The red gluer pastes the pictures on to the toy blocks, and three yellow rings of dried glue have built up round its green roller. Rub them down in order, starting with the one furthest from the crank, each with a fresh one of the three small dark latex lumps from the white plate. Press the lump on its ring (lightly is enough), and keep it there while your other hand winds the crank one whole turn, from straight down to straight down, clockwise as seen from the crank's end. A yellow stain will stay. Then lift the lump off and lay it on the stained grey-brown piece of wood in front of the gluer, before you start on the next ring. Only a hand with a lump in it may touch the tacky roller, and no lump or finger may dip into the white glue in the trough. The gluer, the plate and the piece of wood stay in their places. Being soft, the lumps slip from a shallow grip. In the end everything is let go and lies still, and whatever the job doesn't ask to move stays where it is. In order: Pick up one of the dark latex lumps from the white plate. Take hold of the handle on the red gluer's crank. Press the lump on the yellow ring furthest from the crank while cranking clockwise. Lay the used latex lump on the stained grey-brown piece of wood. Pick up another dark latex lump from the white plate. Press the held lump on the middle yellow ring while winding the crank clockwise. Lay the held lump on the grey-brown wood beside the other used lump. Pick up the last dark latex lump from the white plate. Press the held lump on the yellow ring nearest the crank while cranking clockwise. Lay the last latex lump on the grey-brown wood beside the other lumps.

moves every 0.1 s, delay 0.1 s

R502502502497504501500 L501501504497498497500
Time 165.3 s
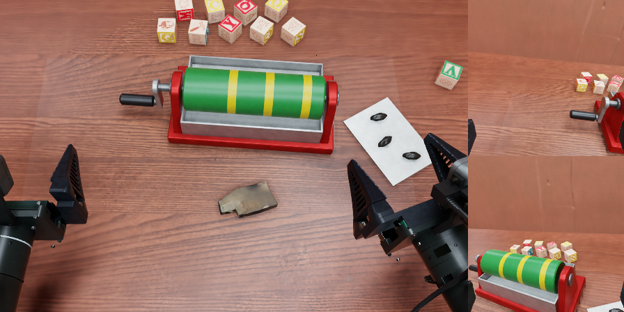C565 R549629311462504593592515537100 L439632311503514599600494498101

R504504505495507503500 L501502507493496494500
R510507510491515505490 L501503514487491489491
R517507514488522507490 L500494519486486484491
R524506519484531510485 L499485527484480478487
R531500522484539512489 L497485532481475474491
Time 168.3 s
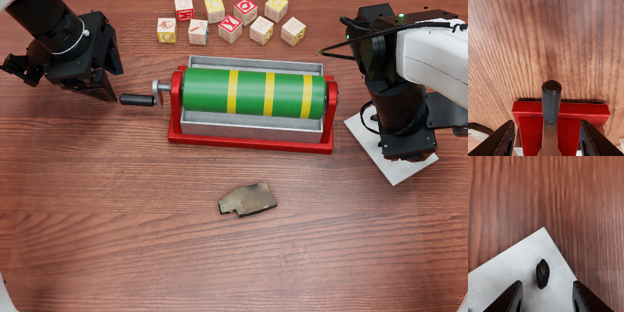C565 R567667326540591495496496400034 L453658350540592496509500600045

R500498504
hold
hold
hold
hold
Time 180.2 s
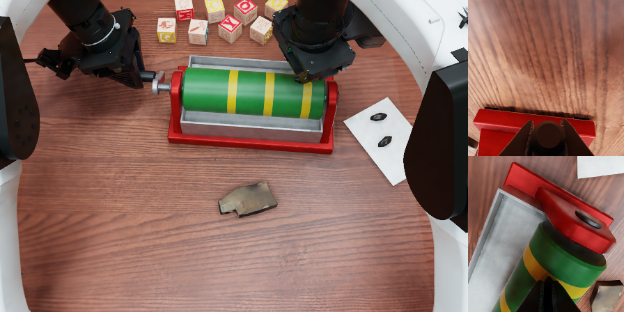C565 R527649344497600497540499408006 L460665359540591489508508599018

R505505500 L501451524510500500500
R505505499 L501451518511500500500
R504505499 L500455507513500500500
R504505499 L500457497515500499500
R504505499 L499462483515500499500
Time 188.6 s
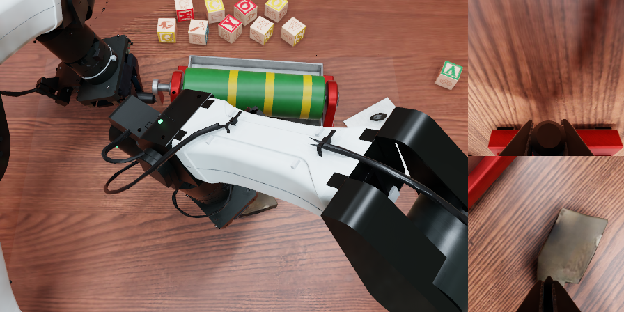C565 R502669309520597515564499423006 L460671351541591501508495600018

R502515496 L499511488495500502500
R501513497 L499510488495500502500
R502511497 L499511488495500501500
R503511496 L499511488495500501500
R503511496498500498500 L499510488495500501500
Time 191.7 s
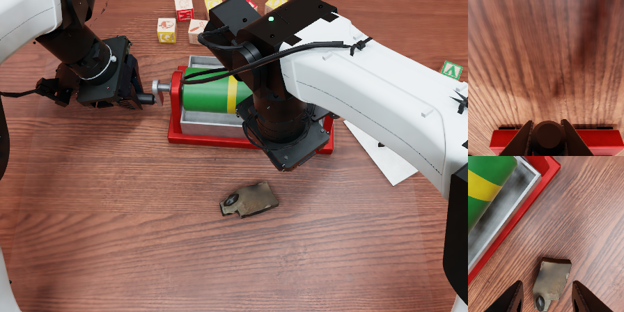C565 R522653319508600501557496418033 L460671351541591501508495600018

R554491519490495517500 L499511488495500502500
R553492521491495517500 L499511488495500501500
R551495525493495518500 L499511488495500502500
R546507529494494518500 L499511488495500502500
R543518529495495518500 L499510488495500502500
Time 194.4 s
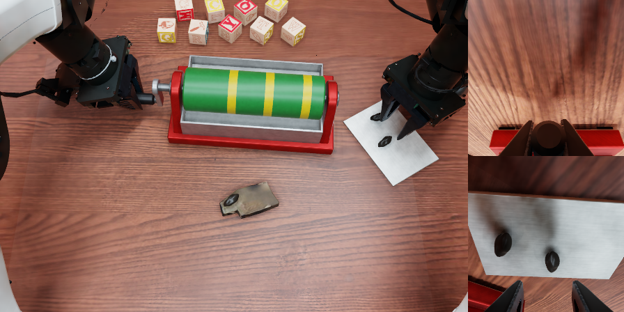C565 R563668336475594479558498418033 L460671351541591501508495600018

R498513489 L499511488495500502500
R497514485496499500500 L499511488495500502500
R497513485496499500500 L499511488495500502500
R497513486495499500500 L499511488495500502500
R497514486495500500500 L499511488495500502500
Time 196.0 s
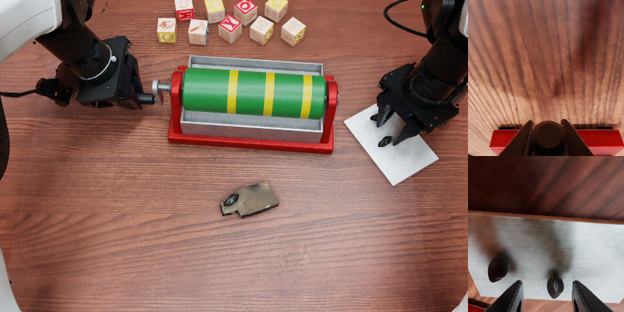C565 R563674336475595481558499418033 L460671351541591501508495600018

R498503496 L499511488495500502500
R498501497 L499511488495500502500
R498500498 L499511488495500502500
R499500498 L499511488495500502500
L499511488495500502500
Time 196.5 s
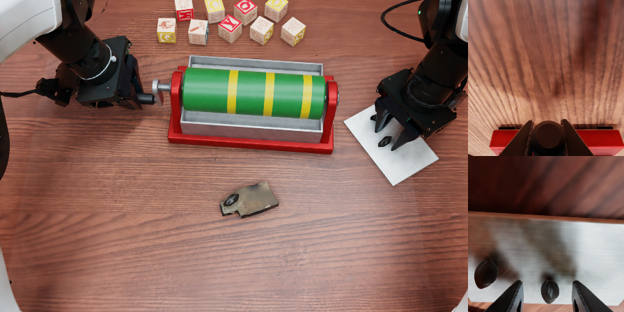C565 R562675334475594479558497418033 L460671351541591501508495600018

L499511488495500502500
L499511488495500502500
R500499500501500500495 L499511488495500502500
R500499500501500500495 L499511488495500502500
R500499501501500500491 L499511488495500502500
R500498503501500500491 L499511488495500502500
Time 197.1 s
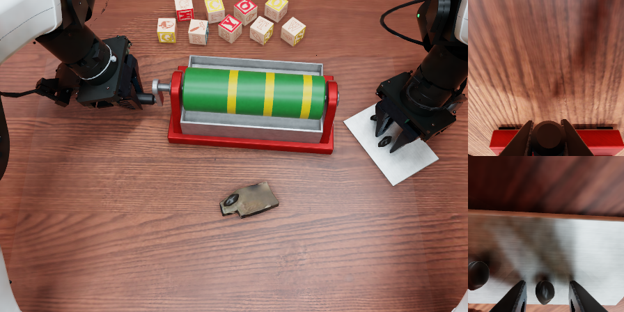C565 R562676333475594477558496418027 L460671351541591501508495600018

R500498503501500500491 L499511488495500502500
R500498503501500500491 L499511488495500502500
R500498503501500500492 L499511488495500502500
R500498503501500500494 L499511488495500502500
R500498503501500500495 L499511488495500502500
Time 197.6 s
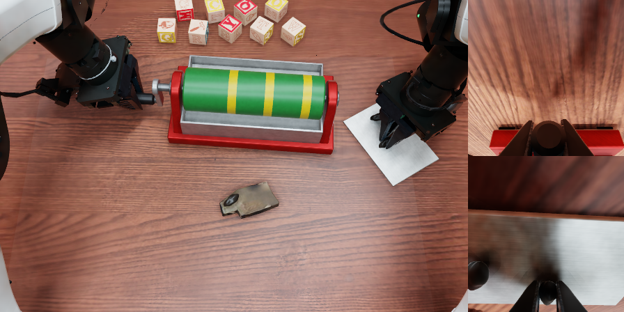C565 R562676333475594477558496418010 L460671351541591501508495600018

R500498503501500500495 L499511488495500502500
R500498503501500500495 L499511488495500502500
R500498503501500500495 L499511488495500502500
R500498503 L499511488495500502500
R500492504501500500506 L499511488495500502500
R500486505 L499511488495500502500
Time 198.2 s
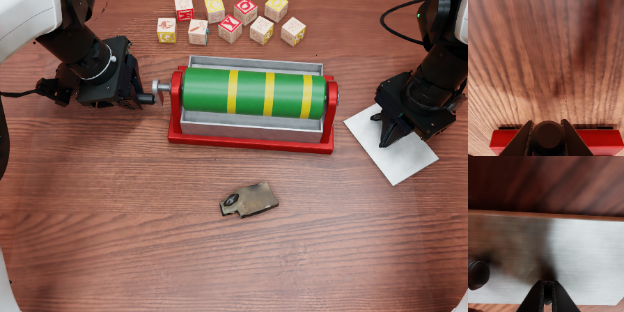C565 R562675333475594477558496418006 L460671351541591501508495600018

R492473506502500499500 L499511488495500502500
R484462507503500499500 L499511488495500502500
R475450508507503496500 L499511488495500502500
R472441510512506493500 L499511488495500502500
R470437510514509491500 L499511488495500502500
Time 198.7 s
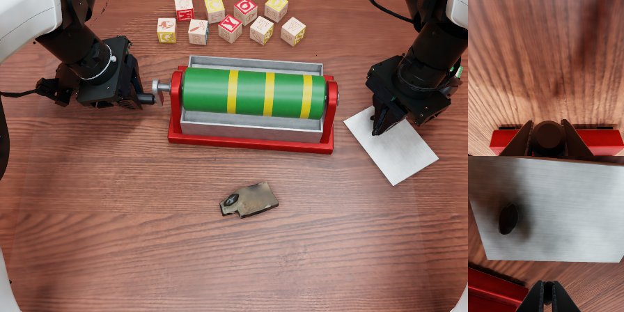C565 R556665335476594477558495419006 L460671351541591501508495600018

R470439509514511489500 L499511488495500502500
R467448508513512488500 L499511488495500502500
R464454508512513487500 L499511488495500502500
R458465509512513487500 L499511488495500502500
R455473511513514487500 L499511488495500502500
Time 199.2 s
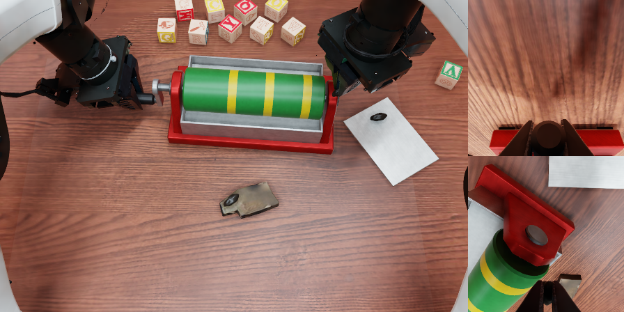C565 R536643337485599494552503415006 L460671351541591501508495600018

R455486511511514487500 L499511488495500502500
R456500513509514487500 L499511488495500502500
R472517512505512489500 L499511488495500502500
R487525511503510492500 L499511488495500502500
R501517511502507494500 L499511488495500502500
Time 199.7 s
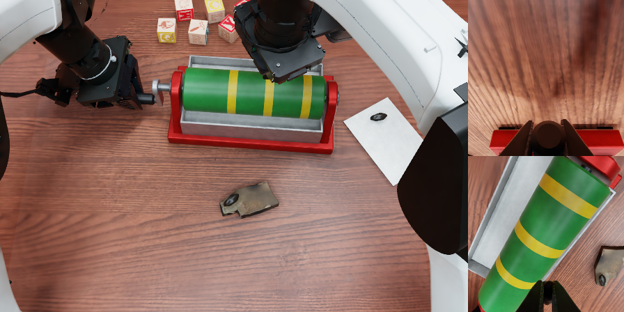C565 R514639339495600506545508411006 L460671351541591501508495600018

R507511508501505495500 L499511488495500502500
R509508506501503495500 L499511488495500502500
R509506505501502496500 L499511488495500502500
R509506505501502496500 L499511488495500502500
R508506505501502496500 L499511488495500502500
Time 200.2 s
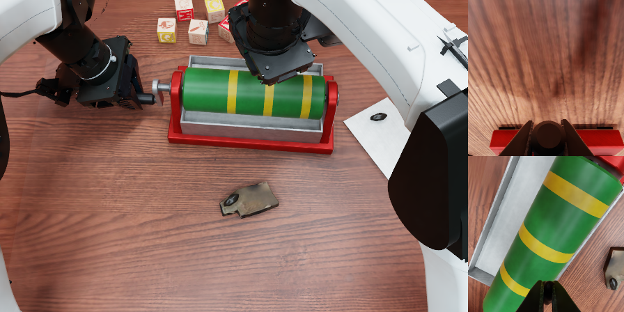C565 R513641340496600508541508409006 L460671351541591501508495600018

R507506504501501496500 L499511488495500502500
R505506503500501497500 L499511488495500502500
R503505501 L499511488495500502500
R502504500 L499511488495500502500
R501502499 L499511488495500502500
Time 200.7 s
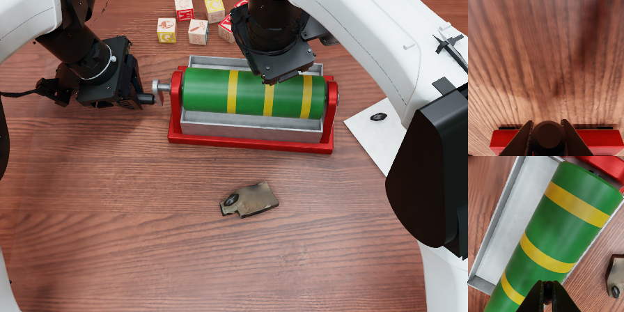C565 R514642341500600509540508409006 L460671351541591501508495600018

L499511488495500502500
L499511488495500502500
L499511488495500502500
L499511488495500502500
R503503501 L499511488495500502500
R504506504 L499511488495500502500
R506510506 L499511488495500502500
R506513506 L499511488495500502500
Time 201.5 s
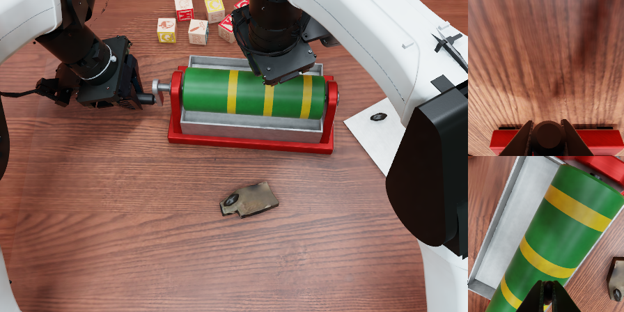C565 R515643342500600509540509409006 L460671351541591501508495600018

R506515505 L499511488495500502500
R505513504 L499511488495500502500
R503510502 L499511488495500502500
R502510502 L499511488495500502500
R501512501 L499511488495500502500
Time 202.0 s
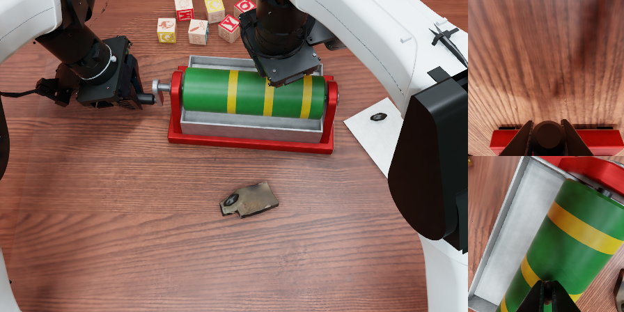C565 R516648344500600509538509408006 L460671351541591501508495600018

R501512501 L499511488495500502500
R501509500 L499511488495500502500
R501508499 L499511488495500502500
R501507499 L499510488495500502500
R501507499 L499511488495500502500
R501506500 L499511488495500502500
R500506501 L499511488495500501500
R500506501 L499511488495500501500
R500506501 L499511488495500502500
R500506501 L499511488495500502500
R500506501 L499511488495500502500
R500506501 L499511488495500502500
R500505501 L499511488495500502500
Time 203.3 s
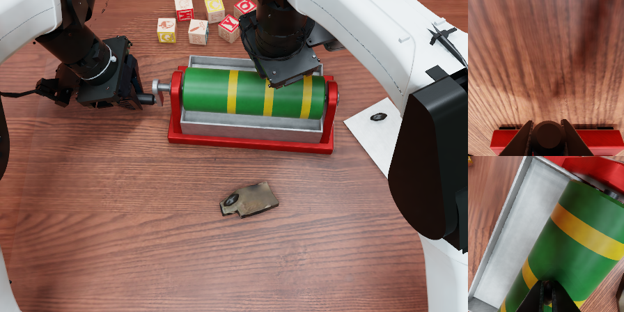C565 R516649345500600510539509409006 L460671351541591501508496600018

R500505501 L499511488495500502500
R500504501 L499511488495500502500
R500504500 L499511488495500502500
R500503501 L499511488495500502500
R500503500 L499511488495500502500
R500503500 L499511488495500502500
R500502500 L499507499495500502500
L500504510495500502500
R500501500 L501494527497500501500
L502484539
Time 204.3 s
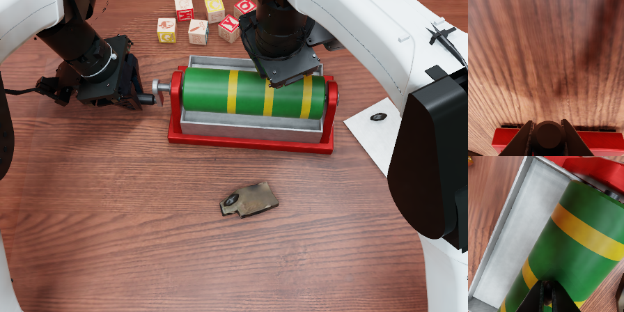C565 R516649345500600509540509409006 L460671351541591495508502600018

R500500501 L502471547504500501500
R500500503 L502460550508500501500
R500499507 L502449546512500501500
R500498511504500499500 L502442539513500500500
R501497511504500499500 L501444526513500500500
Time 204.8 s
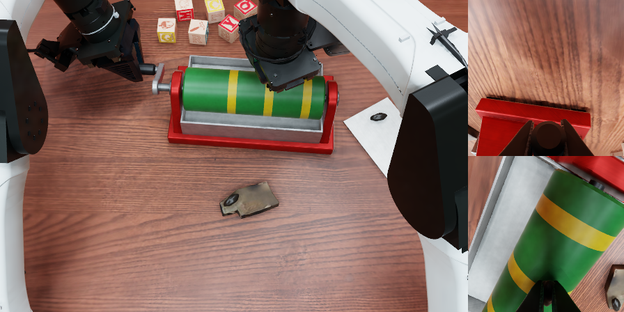C565 R516649342498600504540504409006 L460662360540590485508512599018

R501496513505501498500 L501446519515500500500
R501495515507501498500 L500447506516500499500
R501494516507501498500 L500446493517500499500
R502494515507501498500 L499451479516500498500
R501493515507501498500 L498455465512500499500
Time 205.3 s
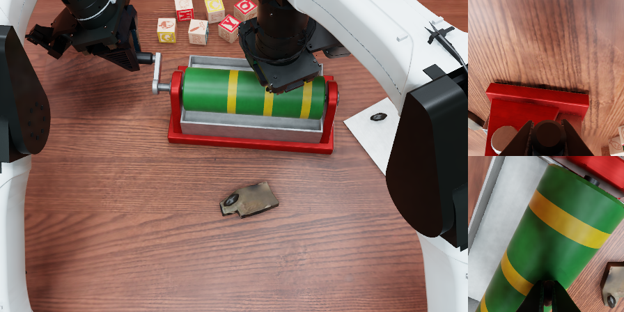C565 R516649341498600501541502409006 L460656359539591488509509599018

R502493515508501498500 L498463466508500499500
R502493515508501498500 L498482463504500499500
R502493515508501498500 L498496464503500499500
R502493514507501498500 L499498464
R502492514507501498500 L499511462496500500500
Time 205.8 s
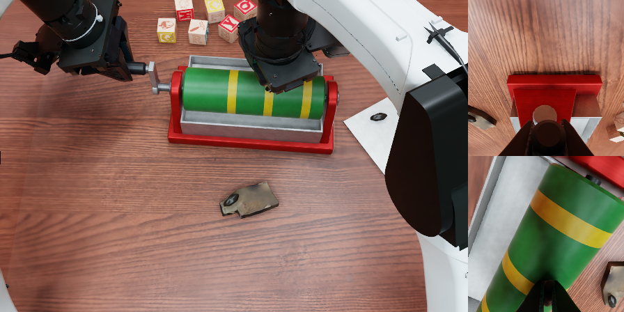C565 R516649341498600502541502409006 L459650349540592500509496600018

R502492514507501498500 L499521465
R502492514508501498500 L499519472497500500500
R502491514508501498500 L498527476495500500500
R502491514507501498500 L499531482496500500500
R502491514507501498500 L499535488497500500500
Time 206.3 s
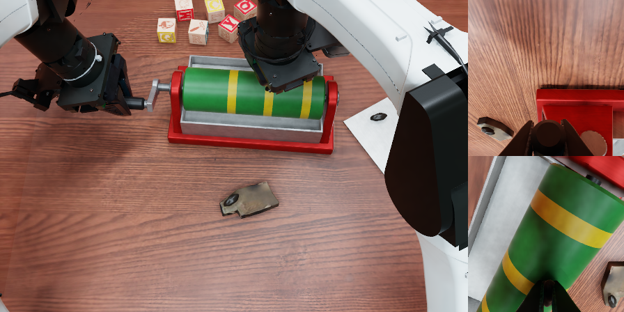C565 R516649341498600502541502409006 L459658340540592499509497600018

R502491514507501498500 L500537494497500500500
R502491514507501498500 L500537503496500500500
R503491514507501498500 L501537510495500500500
R503491513507501498500 L501527507494500500500
R503491513507501498500 L501517508494500500500
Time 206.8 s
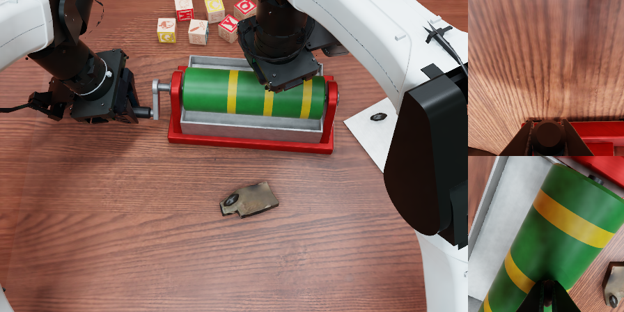C565 R516649342498600503541503409006 L459669344540592502509494599018

R502492509506501499500 L500513509495500500500
R501494503 L500511511495500500500
R499496499 L500509510496500500500
R497497497 L501508509496500500500
R497497497 L501507507497500500500
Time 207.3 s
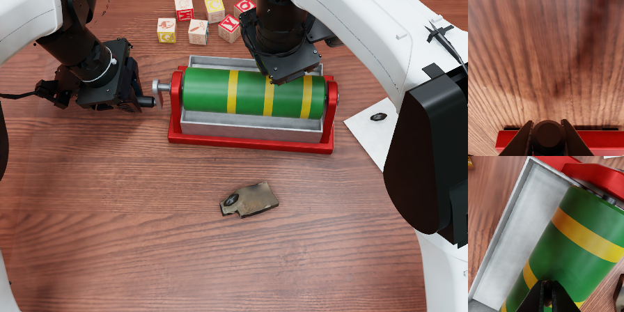C565 R517648345502600509540507409006 L459671350540592500509497600018

R497498497 L501506507
R498499497 L500505507
R498500497 L500504509
R498501496 L501504510
R499501495 L501504507
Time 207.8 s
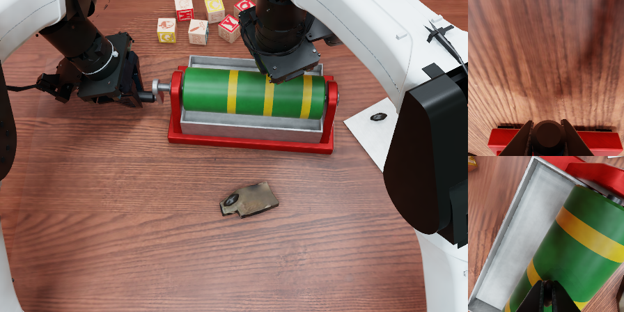C565 R517648346501600510540509409006 L460671352540592497509499600018

R499502494 L500505505
R499503494 L500505503
R500503494 L500505503
R500504493 L500505503
R500505493 L500505503
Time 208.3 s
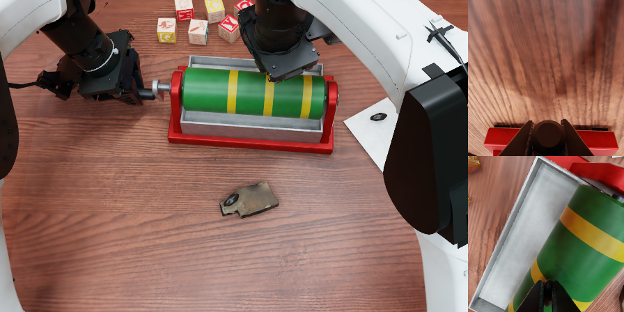C565 R516648347500599511540510409006 L460671353540592497509499600018

R500505493497500500500 L500505503
R500505493497500500500 L500505502
R500506493 L500505502
R500506493 L500505502
R500507493 L500505502
R500508493 L500505502
R500508493 L500505502
R501509493497500500500 L500505502
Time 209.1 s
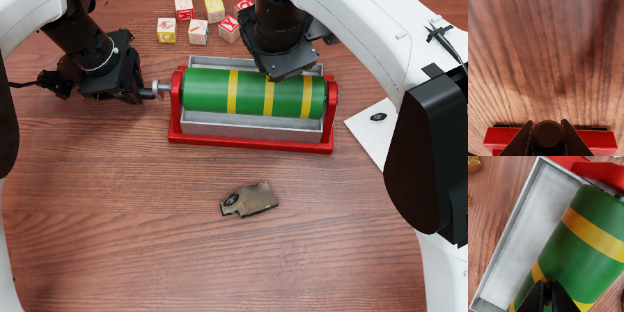C565 R516649347500599511540510409006 L460671353540592497509499600018

R501509493497500500500 L501505502
R501509492497500500500 L501505502
R501508492497500500500 L500505502
R501508492497500500500 L500505502
R501507491496500500500 L500505502
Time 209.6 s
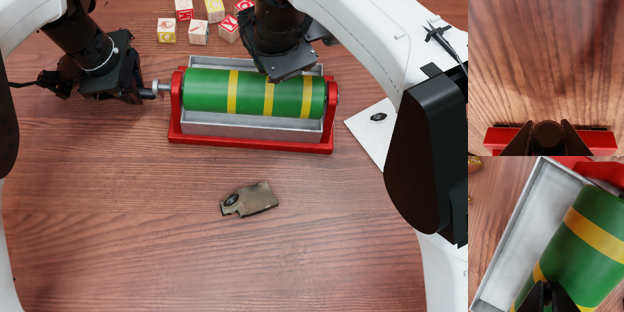C565 R516649347500599512540511409006 L460671353540592497509499600018

R502507491496500500500 L500505502
R501507491496500500500 L500505502
R501505492496500500500 L500507498
R502501492496500500500 L500509494
R501497493495500500500 L499510491
R500494494494500501500 L499511488
R499493497494500501500 L499511487
R494493502496499503500 L499512484496500501500
